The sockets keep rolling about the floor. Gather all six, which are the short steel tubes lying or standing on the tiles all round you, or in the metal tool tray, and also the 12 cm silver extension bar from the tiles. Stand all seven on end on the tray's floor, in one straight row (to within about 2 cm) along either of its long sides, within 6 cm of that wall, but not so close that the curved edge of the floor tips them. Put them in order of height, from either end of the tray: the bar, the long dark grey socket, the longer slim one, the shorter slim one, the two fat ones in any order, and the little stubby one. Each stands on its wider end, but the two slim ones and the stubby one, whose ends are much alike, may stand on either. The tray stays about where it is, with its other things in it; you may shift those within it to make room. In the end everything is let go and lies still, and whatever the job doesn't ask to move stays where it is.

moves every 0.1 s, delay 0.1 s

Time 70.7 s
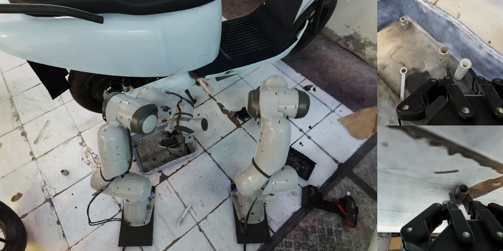C562 R580801432438571534452500412022e582657355 L462797397433571524535501594032e449653343

R500500500500500500478 L500494503
L500494503
L500494503
L500495502
L500497501
R501495500 L502496500
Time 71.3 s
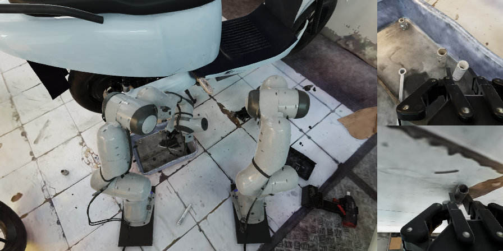C562 R580801432438571534452500412022e582656355 L462796398433570525535500594032e449652343

R503490501 L504495499
R501482499498502501490 L507493497
R500474497497503502490 L509490495
R491469493492509505490 L513486492
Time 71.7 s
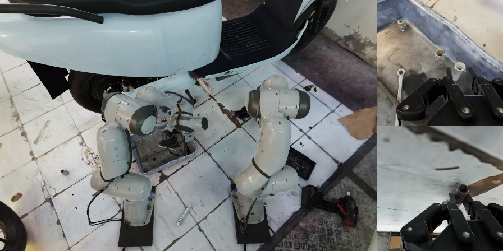C562 R580799432438571534452500412022e582655354 L463795399434570526535499594032e449652342

R483465491488513508490 L515483490
R474466488484517510490 L510476486498498502500
R468469487482518511490 L502469483498496503500
R466471485480519510490 L485470481498493505500
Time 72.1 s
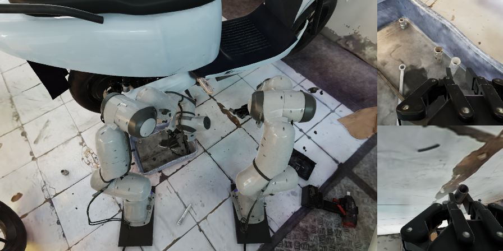C562 R574789430436568534441484421022e582649346 L467790397435571525534498594032e449649338

R465472484480519510490 L470474480498492505500
R465472483479519510490 L459480479498491506500
R465470482479519510490 L452486479497490506500
R466469481479519510490 L449489480497489506500
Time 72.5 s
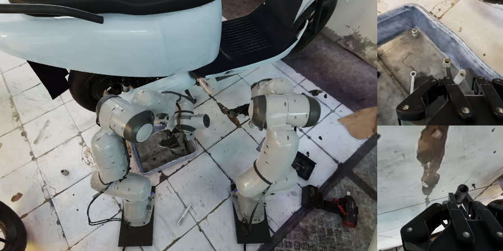C562 R564783426434568533432465435022e580644338 L461784394431569522528498596032e447646333

R466468480479519509490 L449490480497489505500
R466469480479520509490 L450490480498489505500
R465469479479520509490 L451490480498490505500
R463471480479520509490 L452490479499490505500
